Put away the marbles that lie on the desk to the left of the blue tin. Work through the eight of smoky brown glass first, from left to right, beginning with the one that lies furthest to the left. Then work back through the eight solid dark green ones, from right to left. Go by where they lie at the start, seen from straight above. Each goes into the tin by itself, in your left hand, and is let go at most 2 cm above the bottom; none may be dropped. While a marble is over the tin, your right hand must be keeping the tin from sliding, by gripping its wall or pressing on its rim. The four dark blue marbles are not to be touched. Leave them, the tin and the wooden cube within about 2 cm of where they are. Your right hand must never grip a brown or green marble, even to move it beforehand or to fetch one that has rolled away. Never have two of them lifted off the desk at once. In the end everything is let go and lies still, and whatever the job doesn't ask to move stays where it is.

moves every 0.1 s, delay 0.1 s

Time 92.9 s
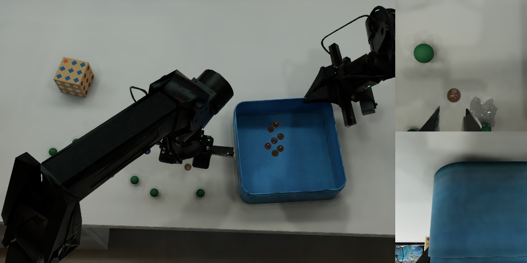C566 R545707358434575495506499400003 L488712327499600499598501482021

L500510500500500500512
L500511501500500499507
L501510502
L502510501
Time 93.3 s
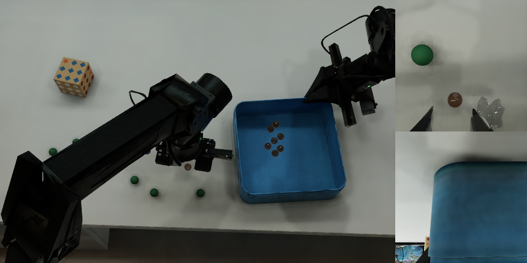C566 R545707358434575495506499400003 L487715327498600498598501482032

L502510501
L502511500
L502510500
L502508500
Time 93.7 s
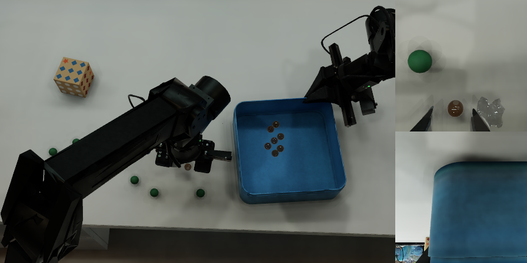C566 R545707358434575495506499400003 L487717327499600499598501482032

L502505500
L502504500
L502504500
L501503500
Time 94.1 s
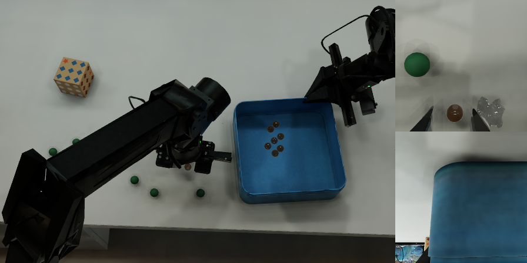C566 R545707358434575495506499400003 L487718327499600499598501482032

hold
hold
hold
hold
L500500500500500500469
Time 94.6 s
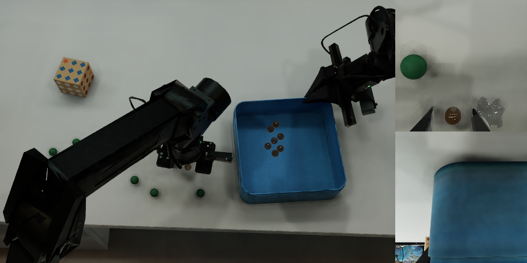C566 R545707358434575495506499400003 L487719327499600499598500482032

L500500500500500500468
L500500500500500501482
L500500500500500500488
L500500499500500500488
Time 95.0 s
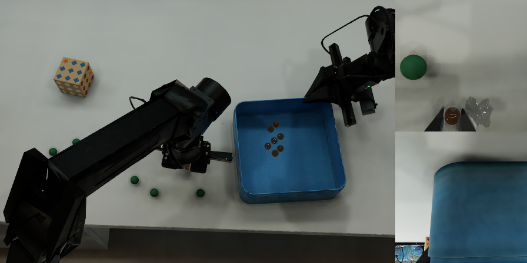C566 R545707358434575495506499400003 L487719327499600498598500482013

L500500499500500500488
L503488500
L506476500
L515465500501500498490
L522462499500499496490
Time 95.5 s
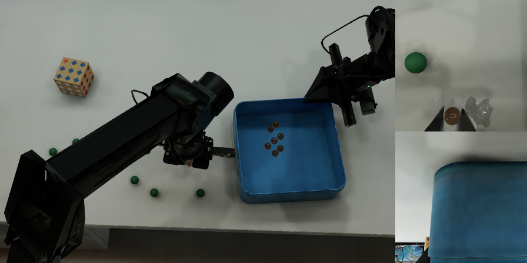C566 R545707358434575495506499400003 L489713328500600499598500481013

L527466498500499494490
L527472498499499493490
L528480498499499493490
L530484499499499493490
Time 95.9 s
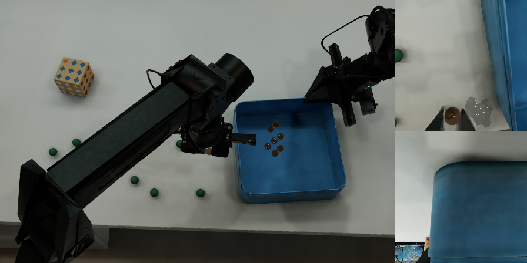C566 R545707358434575495506499400003 L499701329508600501598492481013

L532491499500499493490
L533496499500500493490
L533504500500500493490
L533510500500499493490
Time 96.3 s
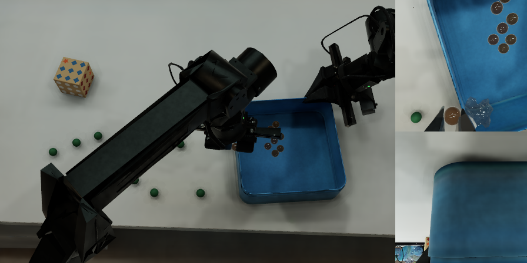C566 R545707358434575495506499400003 L511699329517599502597484481013

L531515501501499493490
L531517502501499492490
L529519503501499494490
L525519503500499496490
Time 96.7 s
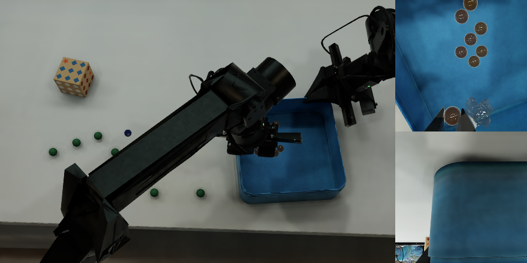C566 R545707358434575495506499400003 L522705330524597502595477481013

L518514501
L515509501
L513507502
L512508501
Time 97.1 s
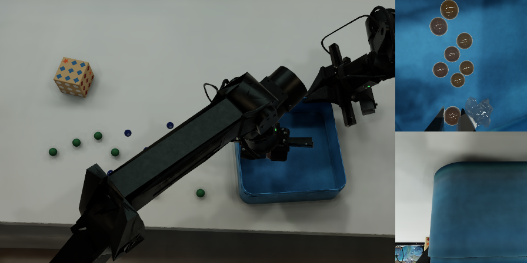C566 R545707358434575495506499400003 L528711330526597502595475482013

L510506500
L509504500
L508503500
L507504500
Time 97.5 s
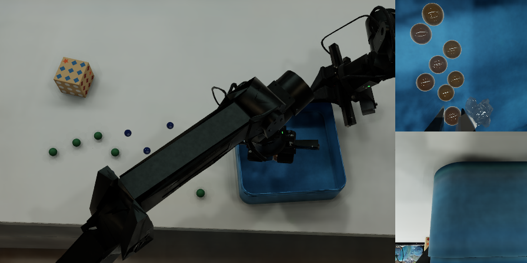C566 R545707358434575495506499400003 L531715330526596502595474482013

L506504499
L505503499
L504500499
L502498500
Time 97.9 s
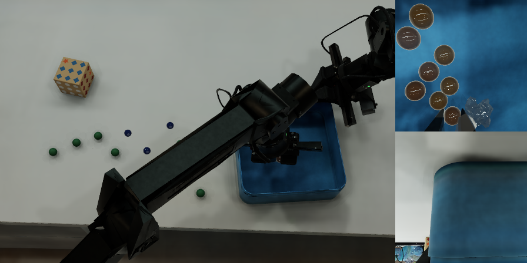C566 R545707358434575495506499400003 L533717330526596502595475482013

L501498500
L501498500
hold
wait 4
L501500500501500499514
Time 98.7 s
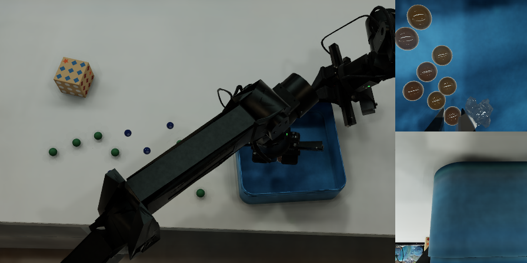C566 R545707358434575495506499400003 L533716330527596502595474482013

L500500500501500499508
L501497501501500499505
L500496501
hold
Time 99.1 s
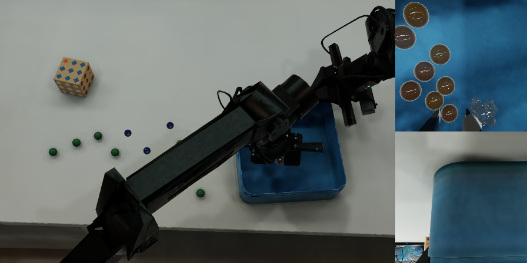C566 R545707358434575495506499400003 L533716330527596502595473482021

L498502500
hold
L496488499
L491477497
